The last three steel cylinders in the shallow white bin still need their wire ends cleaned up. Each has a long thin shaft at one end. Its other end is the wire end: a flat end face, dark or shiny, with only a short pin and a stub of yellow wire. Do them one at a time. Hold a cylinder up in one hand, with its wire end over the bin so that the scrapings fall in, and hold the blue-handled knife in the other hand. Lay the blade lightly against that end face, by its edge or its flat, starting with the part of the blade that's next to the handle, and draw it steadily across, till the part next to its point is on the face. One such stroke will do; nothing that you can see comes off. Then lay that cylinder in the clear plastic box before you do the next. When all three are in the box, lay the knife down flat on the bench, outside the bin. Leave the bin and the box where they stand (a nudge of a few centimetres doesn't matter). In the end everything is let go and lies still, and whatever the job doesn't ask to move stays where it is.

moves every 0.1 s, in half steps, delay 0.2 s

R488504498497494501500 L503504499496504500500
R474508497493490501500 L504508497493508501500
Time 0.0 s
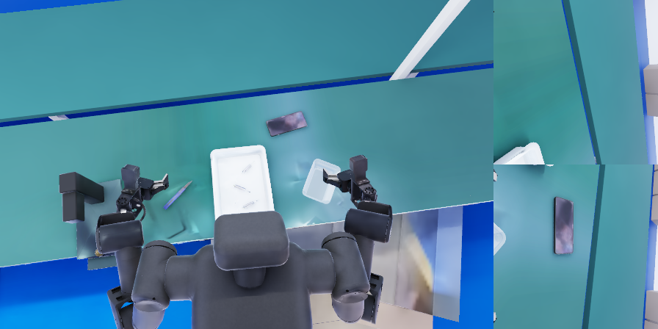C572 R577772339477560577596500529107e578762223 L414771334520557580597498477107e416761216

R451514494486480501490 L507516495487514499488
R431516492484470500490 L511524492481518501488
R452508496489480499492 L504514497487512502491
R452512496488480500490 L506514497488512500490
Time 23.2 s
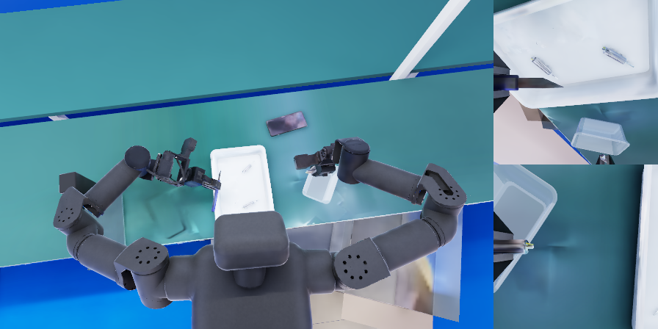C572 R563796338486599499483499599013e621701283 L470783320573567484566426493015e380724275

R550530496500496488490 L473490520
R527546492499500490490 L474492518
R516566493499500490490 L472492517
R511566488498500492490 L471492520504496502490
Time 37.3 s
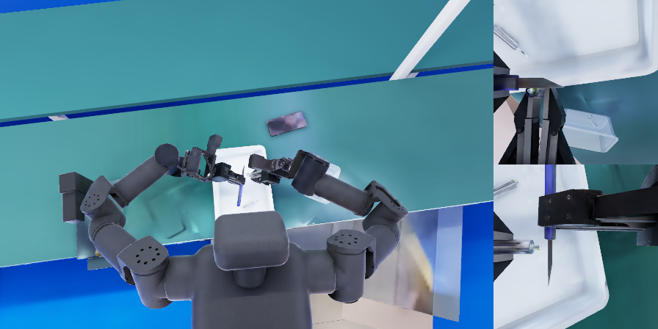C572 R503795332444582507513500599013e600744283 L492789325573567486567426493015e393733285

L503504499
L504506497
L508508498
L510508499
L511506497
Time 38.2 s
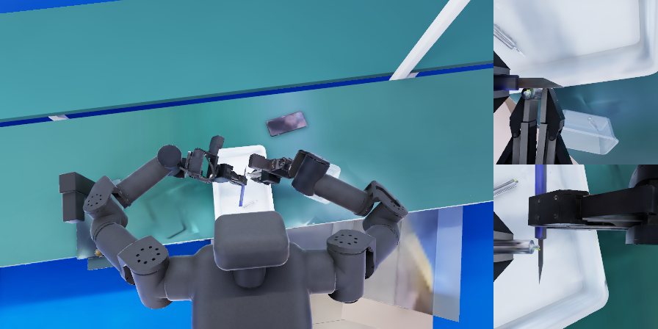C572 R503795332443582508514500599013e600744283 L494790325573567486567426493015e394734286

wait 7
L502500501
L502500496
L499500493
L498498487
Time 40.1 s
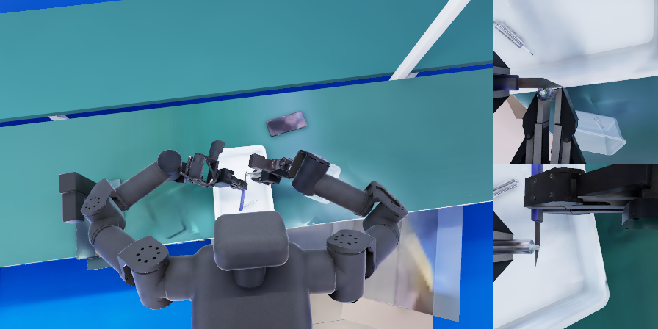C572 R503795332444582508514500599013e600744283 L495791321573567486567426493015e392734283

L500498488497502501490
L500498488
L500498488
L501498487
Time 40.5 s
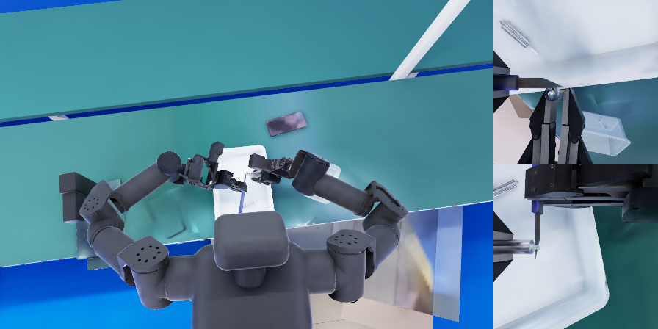C572 R503795332444582508514500599013e600744283 L494791319573567485567426494015e391734282

L500498484498504499490
L499500486
L499500493
L500500496
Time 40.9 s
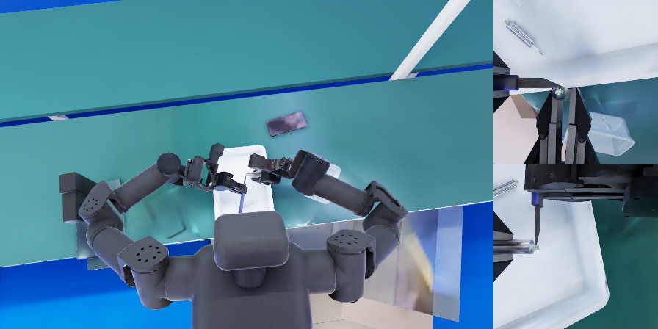C572 R503795332444582508514500599013e600744283 L494790317573567483567426493015e391734282

L500500496
L500500496
L500500496
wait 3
L491494495
L481488494
R519500499500498496490 L467484502
R538502498500496491490 L460480510
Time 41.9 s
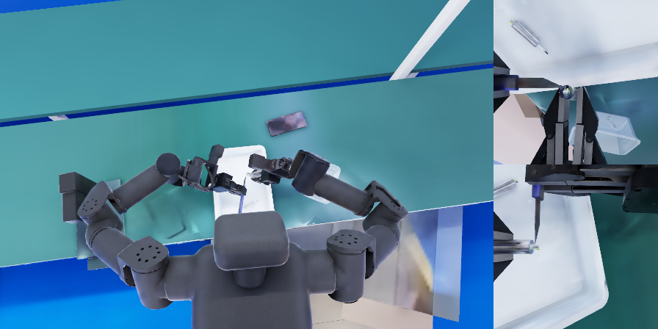C572 R503795332443582508513500599013e600743283 L493790315573566482566426493015e390733281

R561506497499492486490 L465484513
R573506497498490483490 L473488515
R578504500498490483490 L480490516503496499490
R574504498498490483490 L478490520
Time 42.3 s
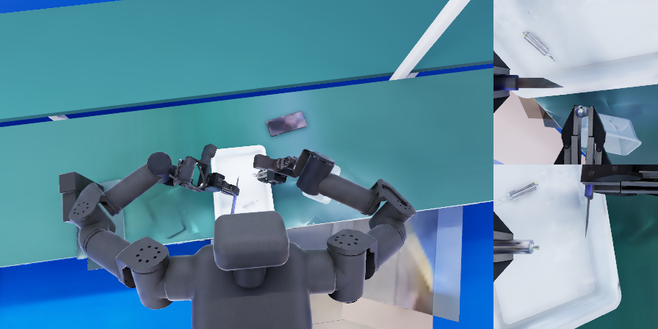C572 R511795332448586505509500600013e604739283 L486788315572566481566426493015e386730279

R577506497499490481490 L477492517
R577506497499490481490 L477492517
R579506498499490481490 L476492519
R579506498501490482490 L476492519
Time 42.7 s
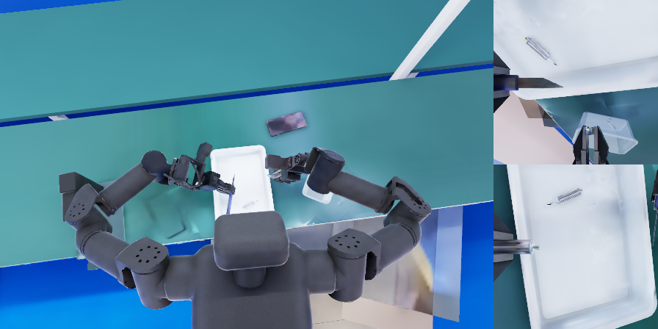C572 R526796332459591501502499600013e612730282 L483786316573566482566425493015e385729278

R580506496501490482490 L476492519
R549504495499494490490 L484494516
R548504497499496490490e513488484 L484494516
R564504496499492486490e516484479 L482492515
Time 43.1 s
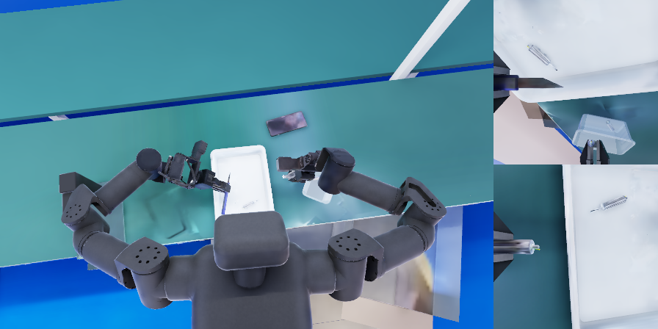C572 R540796332469595500494499600013e617722280 L479785317573566482566425493015e383727278

R580506496501492482490 L476492519504496502490
R580508496501492482490 L476490519
R581508494499492481490 L477490517
R582506497501492482490 L477490517
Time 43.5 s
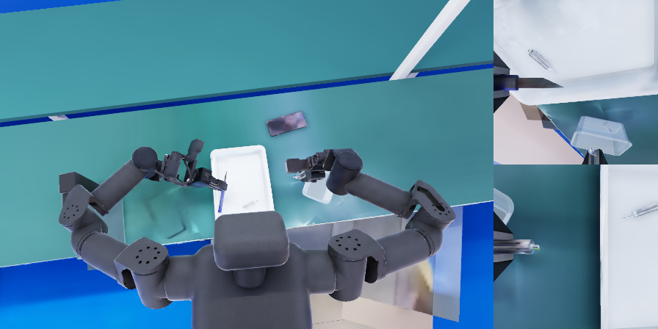C572 R552796332479598499488498599013e620718276 L475784319572567483567426493015e382726277

R575522496501492482490 L472490519
R571538496502492480490 L468490521
R543530492500496488490 L478492520
R519544490498500492490 L480492519
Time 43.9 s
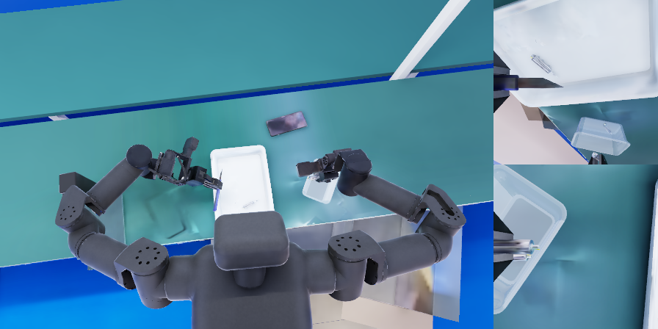C572 R567799332491600500481498598013e623714273 L471783320572567483567426493015e381724277

R510564494499500493490 L478492515503496499490
R506566489497500494490 L477492517e496500491
R508554490498502495490 L478494515
R504546493 L482494515
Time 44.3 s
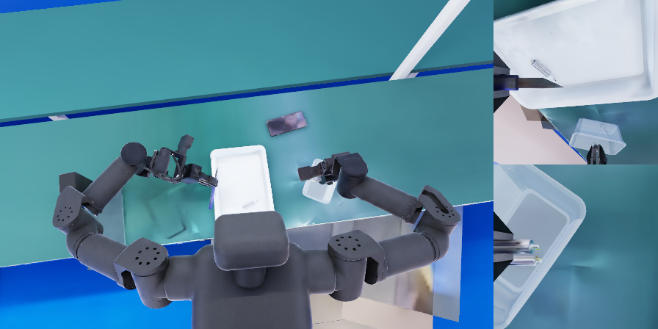C572 R571808332497600501479498598013e622717273 L467782322573567484567426493015e381723276

R505544491497502496490 L485494515
R504536493 L485494515
R504528493 L486494513
R506524494 L488494514
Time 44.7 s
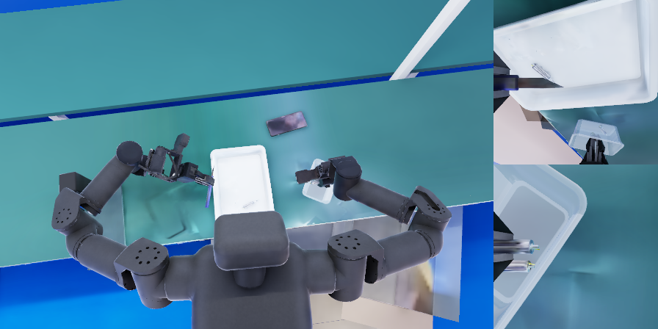C572 R571816332499600501480498598013e620721274 L464781323573567484567426493015e380723276

R506520494e494516494 L489494512
R504518493e496516495 L489496512
R504516493 L490496510
R505514496 L491496511
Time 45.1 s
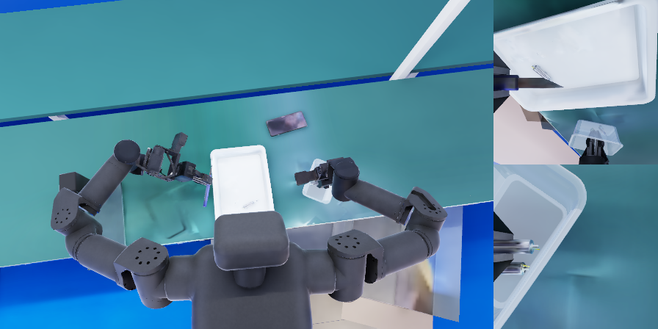C572 R571820332499600501479499598013e619723275 L462781323573567484567426493015e380722276

R504514497 L491496511
R503514495 L491496511
R503510495499500497514 L494496511
R504508493499500497512 L494496511
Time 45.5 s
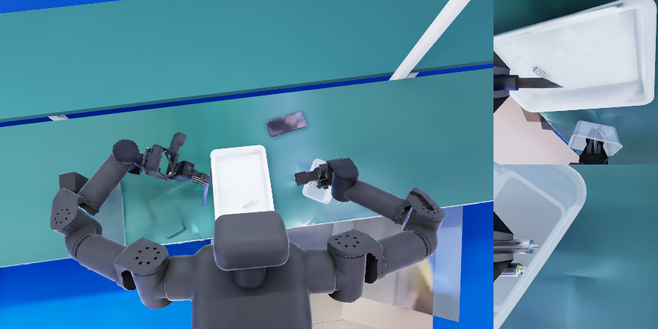C572 R571822332499600501480499598013e619725274 L461781324573567484567426493015e380722276

R504506493498500499510 L495496509
R504504493 L497496510
R506504494 L497496510
R506504494 L497496510
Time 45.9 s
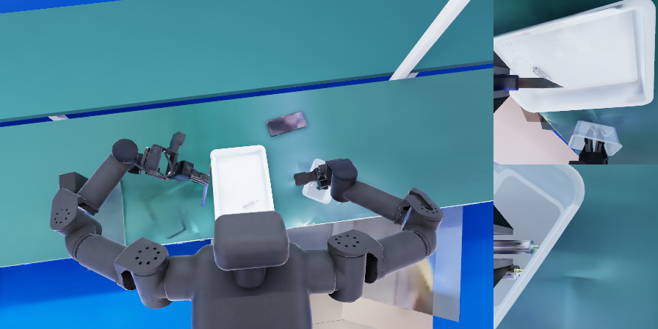C572 R571822332499600502479498598024e618725275 L461780324573567484567426493015e380722276

R505504496 L499498506
R502502496
hold
hold
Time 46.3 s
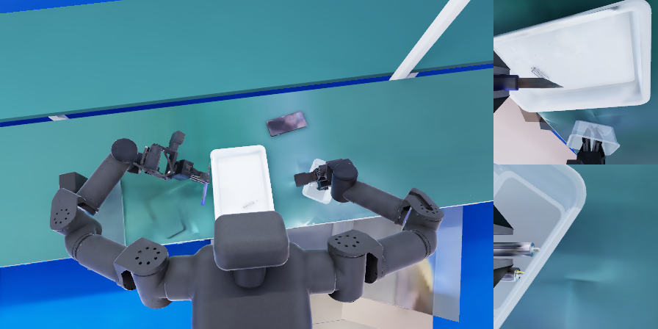C572 R571823331500600501479499598024e618725274 L460780325573567485567426493015e380722276

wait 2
R500482500
R500462500
R499422506
R499394511
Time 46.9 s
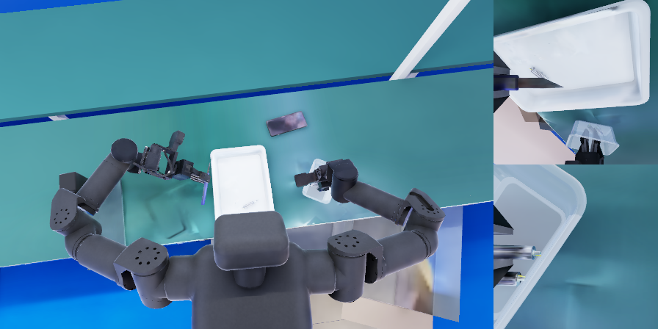C572 R572821330500600500479500598024e619724274 L460780325573567485567426493015e380722276

R484396509
R469410503
R444448494502496501500
R433476493504494500500
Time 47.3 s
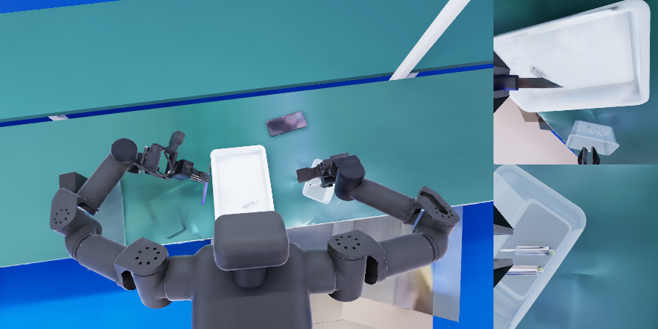C572 R569801329500600499480501598024e622718274 L460780325573567485567426493015e380722276

R423494483502492501500
R425498479499494502500
R424498481499494502500e464546528
R425498484502494501500e461546529
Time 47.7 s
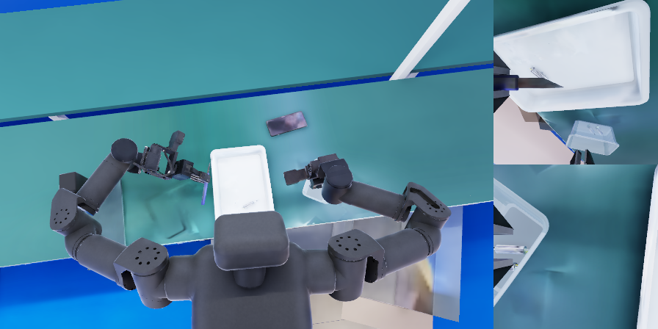C572 R558799327501600500477500597024e619722277 L460780325573567485567426493015e380722276

R448500487
R450500486499496502505
R441498488500496500505
R424498481502494501500
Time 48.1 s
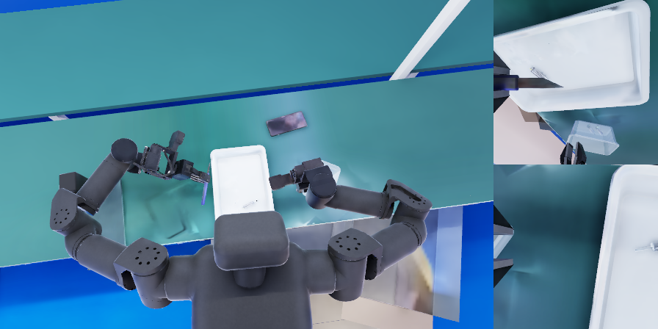C572 R546798323500600500474500597024e612729283 L460780325573567485567426493015e380722276

R451498489
R451498489499494502500
R441498488
R425498484502494501500
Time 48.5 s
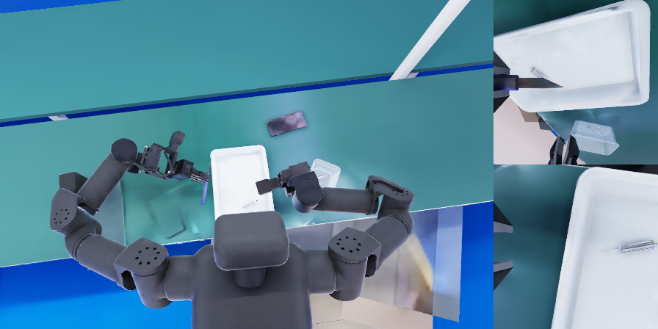C572 R534798320500600500472500596028e604734289 L460780325573567485567426493015e380722276

R453500490
R453500490e455498539
R441498488501496498500e440498547
R425496486503492499500
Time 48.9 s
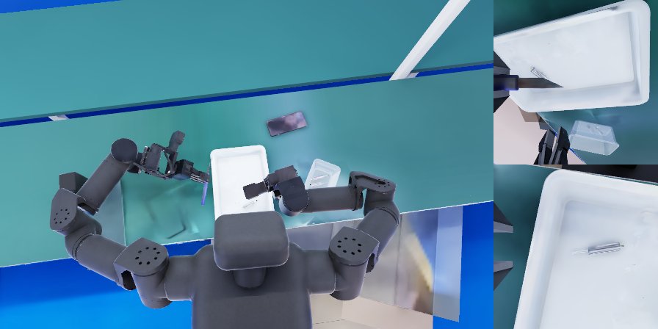C572 R523799317500600500470500595028e595737296 L460780325573567485567426493015e380722276

R454498493
R455502491500496500506
R441504488500496500506
R431504485502494501500e429500529
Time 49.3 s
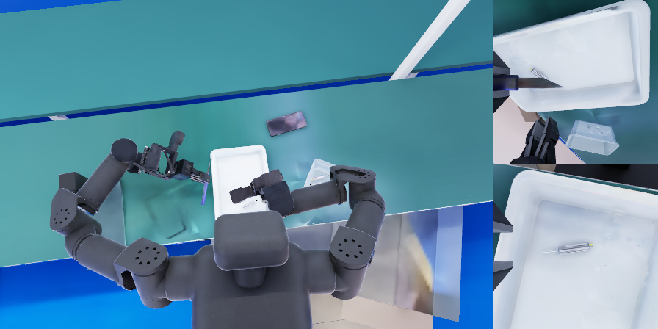C572 R512799314500600500467500594029e583737303 L460780325573567485567426493015e380722276

R450522491502490501500e453508511
R470534497503488499500
R481538497500492500500
R486526497
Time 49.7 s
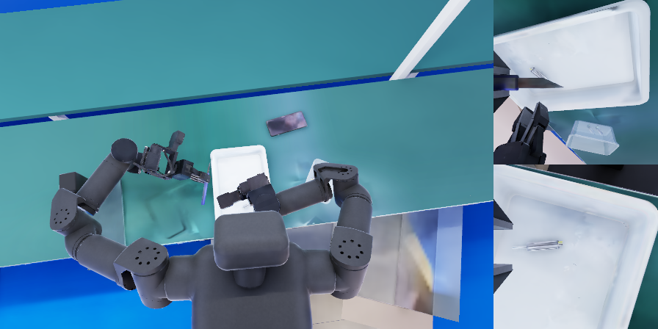C572 R501802311500600501462499593034e573739306 L460780325573567485567426493015e380722276

R493520501500496500500
R494518503
R497520501500496500500
R497516501
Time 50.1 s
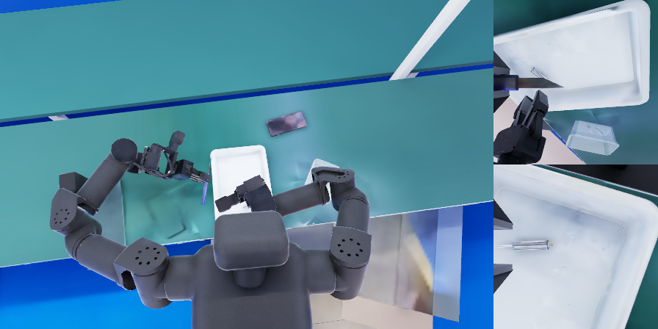C572 R499807311500600500458500591034e572742303 L460780325573567485567426493015e380722276

R498512504500498500500
R500510504
R500510504502498501500
R498510504
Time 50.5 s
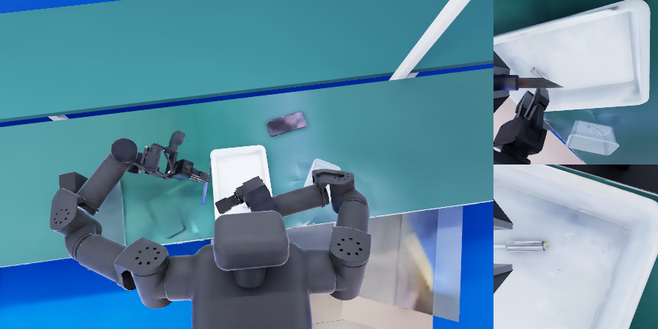C572 R499810310501600500456500590034e572744302 L460780325573567485567426493015e380722276

R498510504500498500500
R498506504e504512489
R498502504e504510489
hold
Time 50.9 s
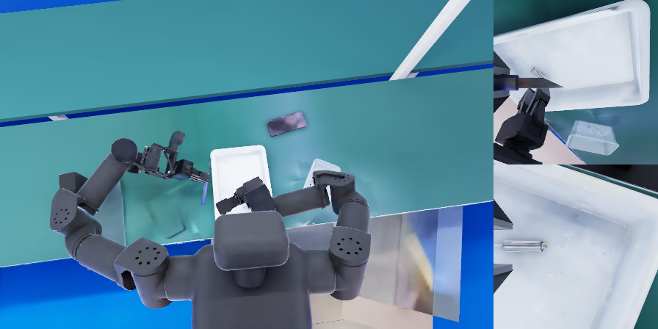C572 R499813311501600500455500589034e573745301 L460780325573567485567426493015e380722276

hold
R500498504
R500498504
R500498504
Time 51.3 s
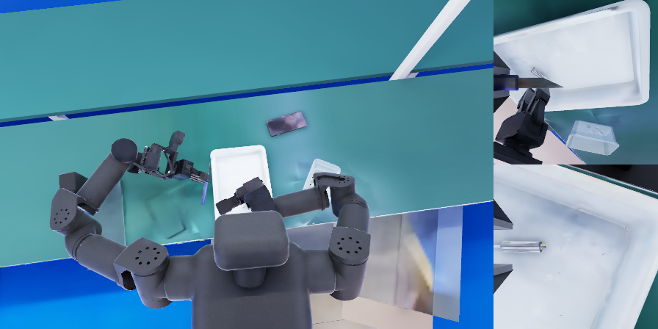C572 R499813310501600500455500589034e573746300 L460780325573567485567426493015e380722276

hold
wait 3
R503510499
R504520497
R506530494
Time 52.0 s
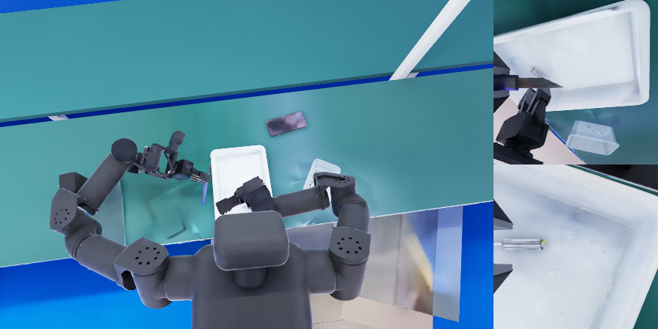C572 R499813311500600501455500589034e573746299 L460780325573567485567426493015e380722276

R504530493
R503528495500502500500
R502522496
R500512496
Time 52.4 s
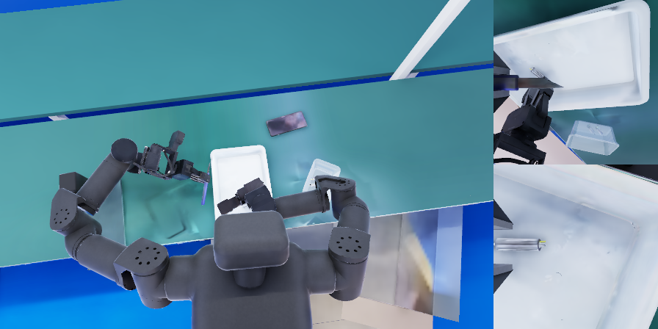C572 R500818311500600501455499589034e574748297 L460780325573567485567426493015e380722276

R500510496e502514483
R500512496e502516480
R502516492
R500512496
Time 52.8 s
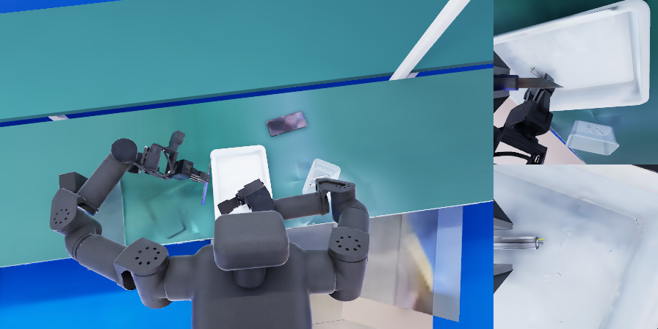C572 R500820311500600502455498589034e574750295 L460780325573567485567426493015e380722276

R499512497
R497512496
R497506496497500501467
R497502496497500501467
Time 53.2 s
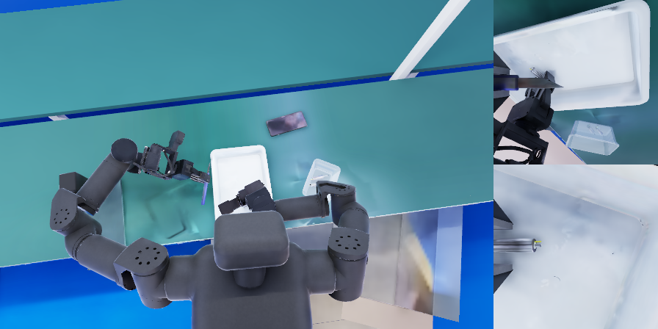C572 R500823311500600501456499590034e574751293 L460780325573567485567426493015e380722276

R499502497500500500477
R499502497500500500488
R499502497500500500488
R499502497500500500488
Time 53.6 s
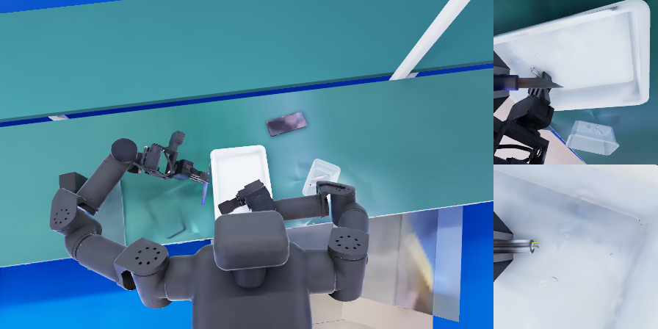C572 R500823311500600501455500590013e574752293 L460780325573567485567426493015e380722276

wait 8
R499484497498504504490
R499466497496508507490
R498442499494514515490
R496430503495518518490
R496436503494516515490
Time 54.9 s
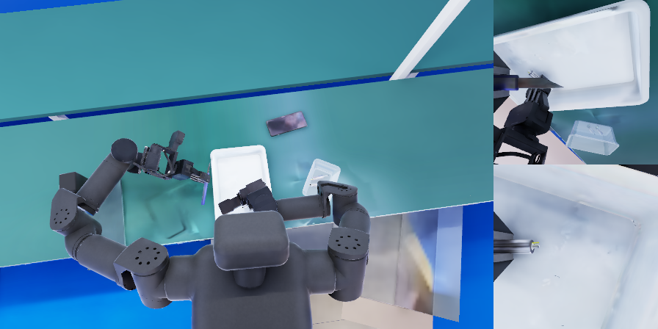C572 R500819310497600499459500591013e576751293 L460780325573567485567426493015e380722276

R499444511494518519490 L513502501
R502442522494522524490 L527506501
R506456531493524526490 L554510498
R506472535494524524490e524524449 L570514497
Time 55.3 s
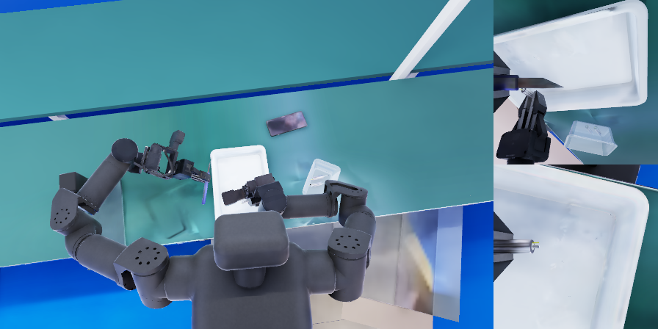C572 R500806312484599496471499596013e581750291 L461780326573567486567426494015e380722276

R507484529497520519490 L565512495
R505488528497520519490 L563512494
R506486531496520520490 L565512497
R507486533498518520490 L569512495
